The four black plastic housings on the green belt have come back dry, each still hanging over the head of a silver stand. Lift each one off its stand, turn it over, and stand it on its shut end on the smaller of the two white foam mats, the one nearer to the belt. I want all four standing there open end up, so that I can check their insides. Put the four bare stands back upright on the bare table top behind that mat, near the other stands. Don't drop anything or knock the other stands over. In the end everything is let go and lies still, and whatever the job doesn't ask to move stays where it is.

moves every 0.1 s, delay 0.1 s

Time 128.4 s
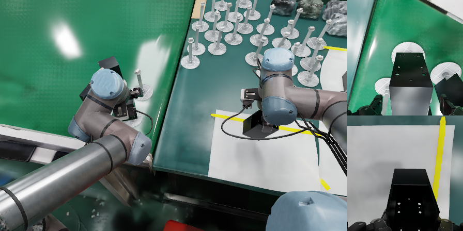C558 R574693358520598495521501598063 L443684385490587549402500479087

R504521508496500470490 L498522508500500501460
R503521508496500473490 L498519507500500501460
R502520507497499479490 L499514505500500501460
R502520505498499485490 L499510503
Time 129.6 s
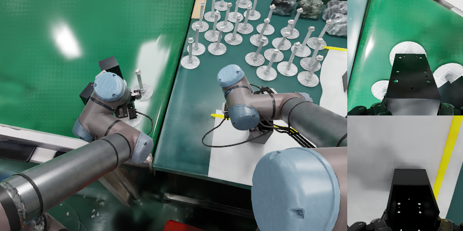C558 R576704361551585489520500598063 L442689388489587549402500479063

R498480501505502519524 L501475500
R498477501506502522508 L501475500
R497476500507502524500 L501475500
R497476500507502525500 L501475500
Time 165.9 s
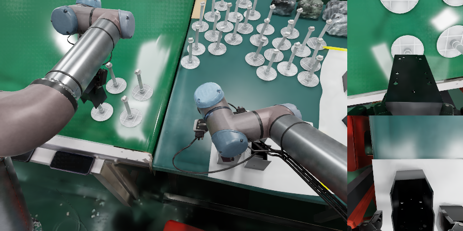C558 R543700338533594492521501598087 L410679391479586454591500458063

R496477506505500526500 L500473500
R496478509505500526500 L500473500
R496478511505500526500 L500473500
R496478512505500526500 L500472500
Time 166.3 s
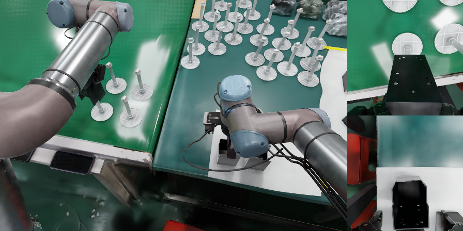C558 R543695340512599497520501598087 L410673391479586454591500458063

R496478513505500526500 L500472500
R495478513505500526500 L500472500
R495478513505500526500 L500472500
R495478513505500526500 L500473500
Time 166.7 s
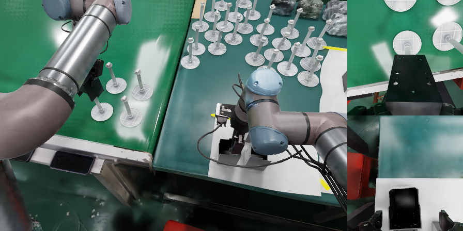C558 R542690342493600501520501598087 L410668391479586454591500458063

R496478513505500526500 L500473500
R496478513505500526500 L503475500501501499490
R496478513505500526500 L507477499502501498490
R496478513505500526500 L512479498505505493490
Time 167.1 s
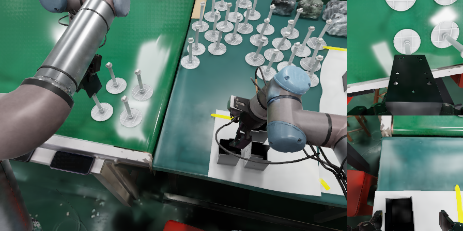C558 R541685346469595506520501598087 L410661391479586454590499457063

R496478513505500526500 L516481497507508488490
R496477513505500526500 L519482497510512483490
R496477513505501526500 L521484496511514480490
R496476513505501526500 L521484496513516478490
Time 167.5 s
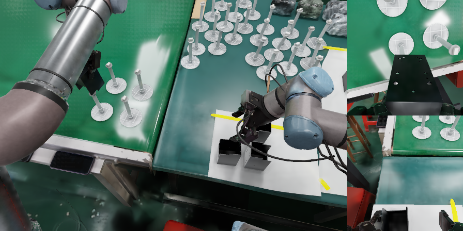C558 R540680348450586510520501598087 L413657391484590459588494452063

R497476514505501526500 L521484496513517476490
R497476514505501526500 L521484496514517476490
R497476514505500526500 L521484496514517475490
R497476514505500526500 L521484495514517476490
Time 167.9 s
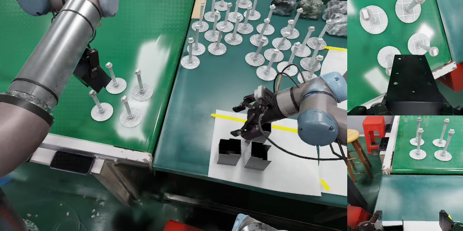C558 R539675351432573513520501598087 L418654389498595469578483440063

R498476514505500525500 L521484495514517476490
R498479513504501521500 L519486496512514480490
R499482512504501517500 L516487496510512484490
R500487509503501511500 L511490498507508489490
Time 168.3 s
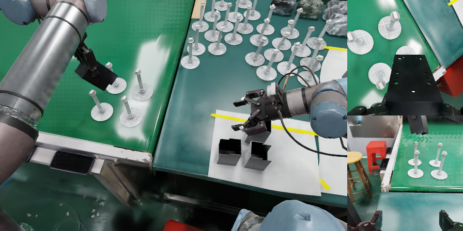C558 R538669354419557516520501598087 L423650388513597478565475428063

R500492506502501507500 L507493498504505493490
R500495504501500504500 L504495499502503496490
R500497502 L502497499
R500498501 L501498500
